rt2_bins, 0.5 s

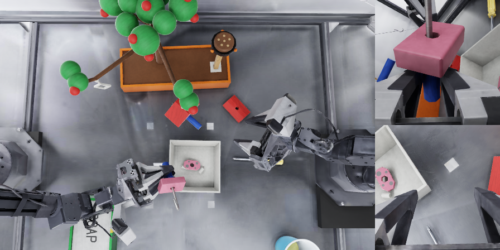R 85 -158 118, 25 69 -68, 81 -53 -24, 57. L -14 24 140, 38 -92 -5, -50 -16 -85, 13. Camera -6 -5 883, 14 -2 -99, 0 -100 2

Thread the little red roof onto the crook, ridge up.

0 155 106 89 94 103 93 0 131 129 130 133 115 128 255
